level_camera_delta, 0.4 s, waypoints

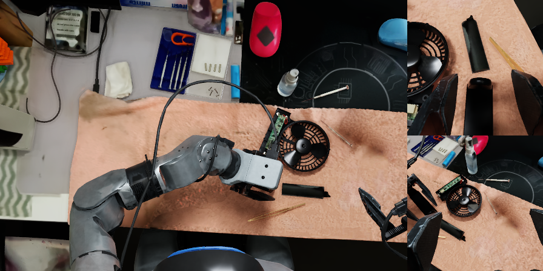R 284 781 68, -38 58 72, 90 5 43, 82. L 127 931 75, 74 62 -25, -31 -1 -95, 46. Camera 980, 0 98 17, 100 0 0

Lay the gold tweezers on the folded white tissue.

R500500500 L522495483488464494501
